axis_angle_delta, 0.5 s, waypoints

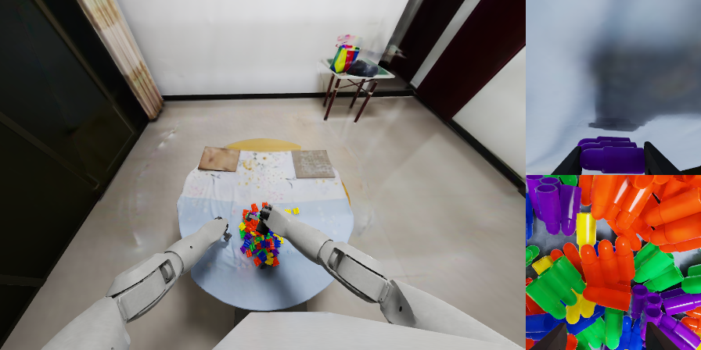R 491 60 88, -2 15 -99, 93 -35 -7, 48. L 519 355 39, 27 40 -88, -82 57 1, 37. Base. Camera 160 58 1059, 60 0 -80, 0 -100 0

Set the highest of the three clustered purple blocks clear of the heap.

right position: -0.2 0.1 -0.7; rotation: -0.92 0.31 0.24 0.1; gripper: 4.8
left position: 0.0 -0.1 -0.8; gripper: 3.2
base: 0.0 0.0 0.0
